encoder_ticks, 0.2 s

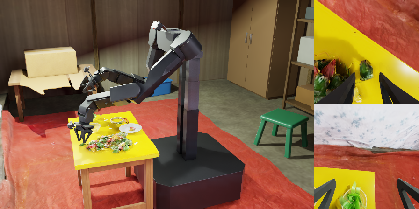R joints -11 10 0 -104 -3 2 57, 613 -260 222, 85 -6 -53, 1 -99 13, 99. L joints 49 5 -50 33 61 58 -45, 682 90 31, 22 13 -97, 53 -85 1, 39. Torso joints 164. Base. Camera 836 1691 807, -33 -88 -34, -94 35 0
1919,2160,2043,865,2011,2065,2700,99,2608,2105,1480,2421,2741,2714,1541,39,164,0,0,2048

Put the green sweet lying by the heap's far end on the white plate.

1919,2160,2043,865,2011,2065,2700,99,2608,2105,1480,2421,2741,2709,1542,40,164,0,0,2048
